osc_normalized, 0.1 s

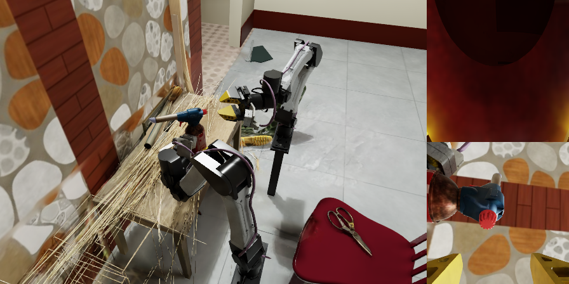R 203 -22 745, 81 58 6, -14 10 99, 51. L 272 35 587, -17 -99 -2, -98 16 7, 65. Camera -30 757 1324, 24 -70 -67, -95 -32 0

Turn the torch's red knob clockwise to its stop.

[0.000, 0.000, 0.000, 0.000, 0.000, 0.000, -0.11, 0.002, 0.000, -0.001, 0.002, -0.002, 0.008, 0.48]
